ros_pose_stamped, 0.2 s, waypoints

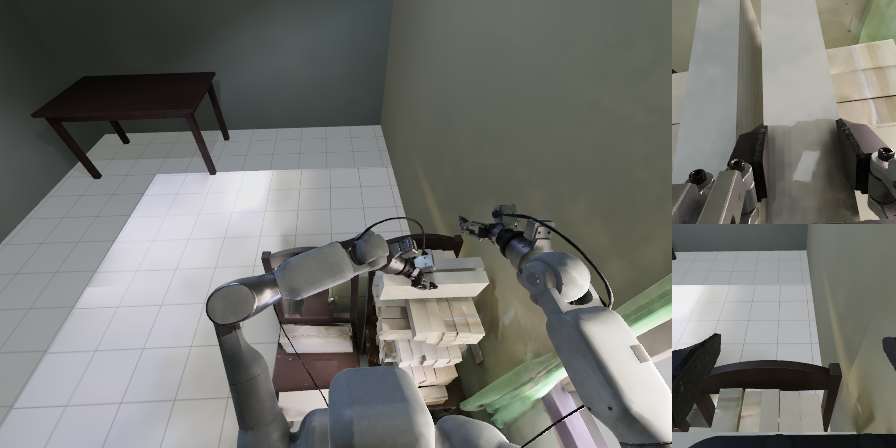R 498 -350 889, 90 0 -44, 0 -100 -1, 100. L 422 -256 681, 7 -72 -69, -100 0 -10, 36. Camera -47 55 1485, 67 -1 -74, -4 -100 -2
right_pose: {position: {x: 0.4983, y: -0.3497, z: 0.8893}, orientation: {x: -0.848, y: 0.003, z: -0.530, w: 0.002}}
right_gripper: {position: 0.1004}
left_pose: {position: {x: 0.4221, y: -0.2559, z: 0.6813}, orientation: {x: 0.636, y: -0.665, z: 0.307, w: 0.244}}
left_gripper: {position: 0.0365}

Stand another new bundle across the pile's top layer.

right_pose: {position: {x: 0.4983, y: -0.3498, z: 0.8886}, orientation: {x: -0.850, y: -0.001, z: -0.526, w: 0.003}}
left_pose: {position: {x: 0.4325, y: -0.2718, z: 0.6858}, orientation: {x: 0.634, y: -0.660, z: 0.318, w: 0.248}}
left_gripper: {position: 0.0000}
